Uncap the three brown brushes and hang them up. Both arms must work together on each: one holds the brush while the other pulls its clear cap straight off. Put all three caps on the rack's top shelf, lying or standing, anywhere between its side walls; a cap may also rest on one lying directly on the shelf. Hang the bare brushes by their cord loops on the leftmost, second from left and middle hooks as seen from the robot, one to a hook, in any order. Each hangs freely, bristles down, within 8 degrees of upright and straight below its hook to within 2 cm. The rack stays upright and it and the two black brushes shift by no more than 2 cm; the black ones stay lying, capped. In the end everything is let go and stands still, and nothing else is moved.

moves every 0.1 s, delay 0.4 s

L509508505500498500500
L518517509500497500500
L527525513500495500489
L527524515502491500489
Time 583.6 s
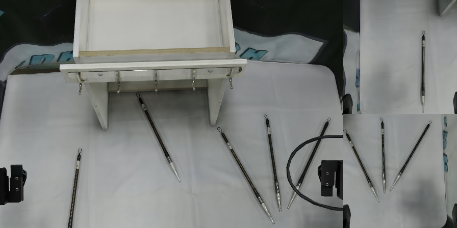C567 R591692301501589546600501496098 L418692299499591542600501500098

L525521517504489501494
L513511513505489501500
L513511513505489501492
L516514515505489501492
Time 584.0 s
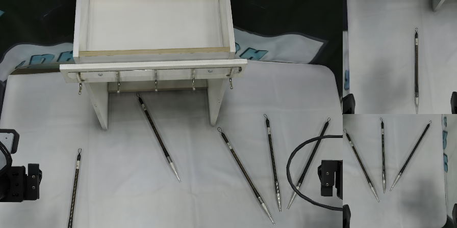C567 R591692301501589546600501496098 L426700301501592539600500498091

L524522516504489501500
L516516513503491501500
L515517515503489501492
L517520517503489501492
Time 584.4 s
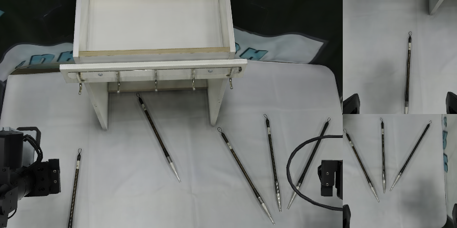C567 R591692301501589546600501496098 L434706305498592540600500504082

L524527518502489501500
L516521514501491501500
L515520515502490501492
L517520515503490501492
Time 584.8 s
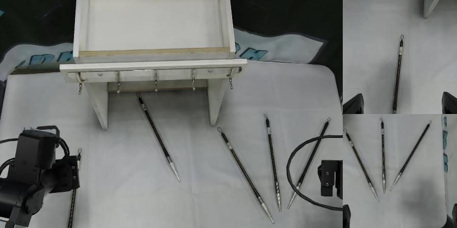C567 R591692301501589546600501496098 L442712308496591542600500509075

L524526517503490502500
L517522512501492502500
L516521513502491502492
L517521514503490502492
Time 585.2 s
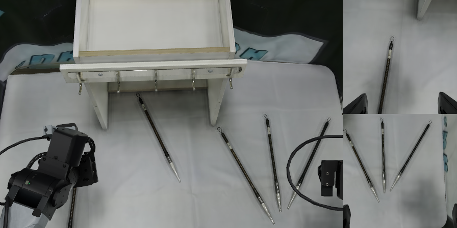C567 R591692301501589546600501496098 L449719311494591541599500514069

L523526516502489502500
L517521512501492502500
L516518514502491501493
L518514518504491501493
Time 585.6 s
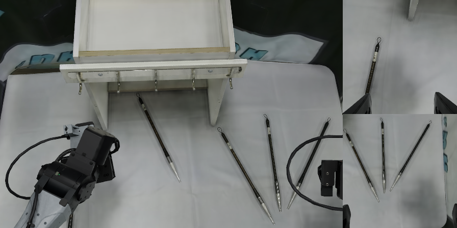C567 R591692301501589546600501496098 L458727315491591541598500520059

L525519521505490501500
L519515515503493502500
L516515517503492502493
L516513522504492502493
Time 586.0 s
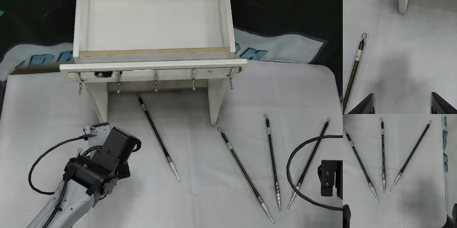C567 R591692301501589546600501496098 L465735317488591539597502524054

L520517526504491502500
L521521528502492502500
L518521530502493502500
L514516530502493502500
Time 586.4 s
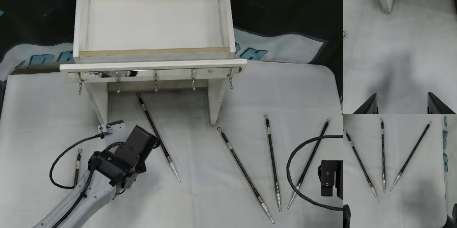C567 R591692301501589546600501496098 L473742323486591540595501530046

L511513532502494503494
L509512535501495503494
L504512530500495504500
L500513527499496505500
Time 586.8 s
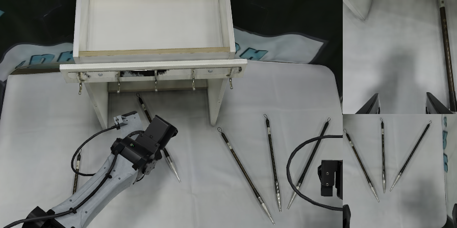C567 R591692301501589546600501496098 L482749332485590540593500536044

L494512525498496505500
L491510525498496505500
L489509517497497506500
L489508512496498506500
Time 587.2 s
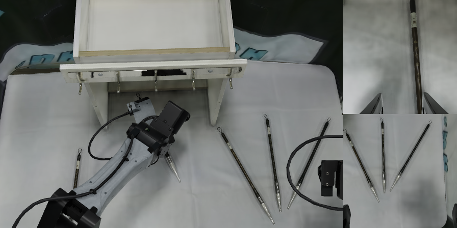C567 R591692301501589546600501496098 L490753344486589543593497538039

L490508509496499506500
L491508509496499506500
L490510507496499506500
L489510505496499506500
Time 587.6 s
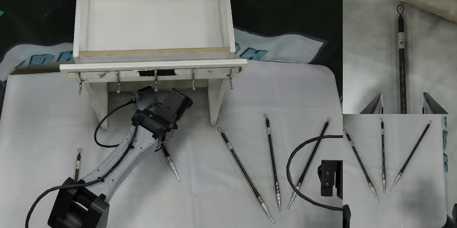C567 R591692301501589546600501496098 L491754352485589543591496540039

L489510503496499506500
L489509504496499506500
L490509505497499505500
L489509502496499505500
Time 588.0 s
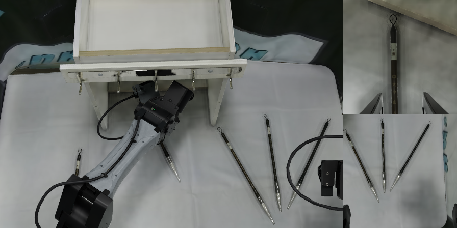C567 R591692301501589546600501496098 L492755357485589543591496541039

L488509498496499506500
L489508497496499505500
L490508496496500505500
L490507497497500505500
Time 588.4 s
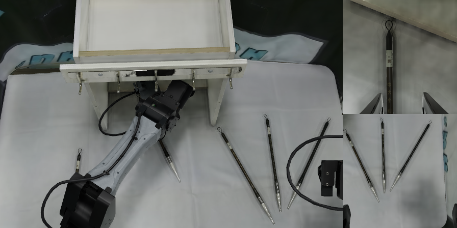C567 R591692301501589546600501496098 L493755359484589543591496541039

L491507498497500505500
L491507498498499504500
L493505499498499503500
L495502499
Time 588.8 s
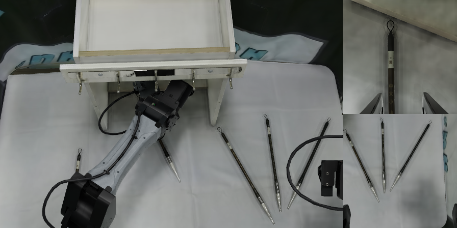C567 R591692301501589546600501496098 L492756359483589542591497541039

L498501499
hold
hold
hold
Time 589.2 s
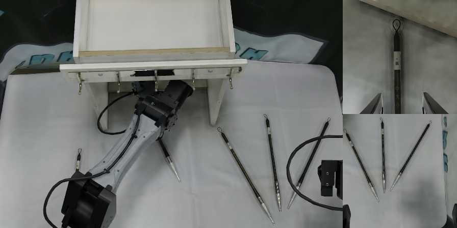C567 R591692301501589546600501496098 L490757359481589541591501542039

L499505503
L496510506
L493516508500500500492
L492520510500500500492
L493522508500500500493
L495521507
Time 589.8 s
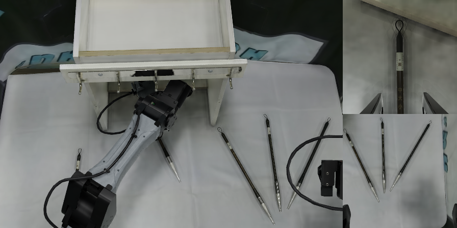C567 R591692301501589546600501496098 L490758359480589540591502542039

L499517504
L501514503
L501510502501501499495
L501507502500501499495
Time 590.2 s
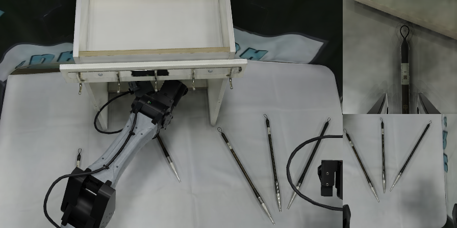C567 R591692301501589546600501496098 L487762362479589540591503542029

L500507499
L500507497
L500507497
L500507497
